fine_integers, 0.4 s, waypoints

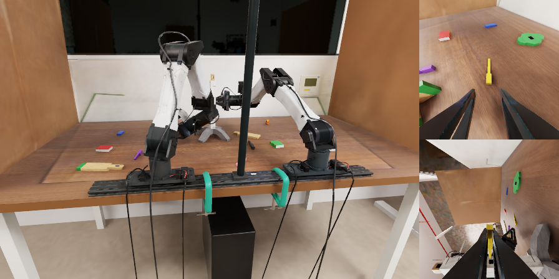R 543 28 155, -1 100 0, -5 0 -100, 9. L 354 215 43, 41 73 -55, 87 -49 -1, 42. Camera -597 174 378, 93 -11 -36, -12 -99 0
54277,2816,15490,-15676,361,448,919,35360,21475,4271,-20737,-12115,-11181,4194

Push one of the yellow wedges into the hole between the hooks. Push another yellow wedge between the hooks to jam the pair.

54275,2817,15497,-15675,353,440,0,36851,24186,2264,-20831,-12126,-11157,4126
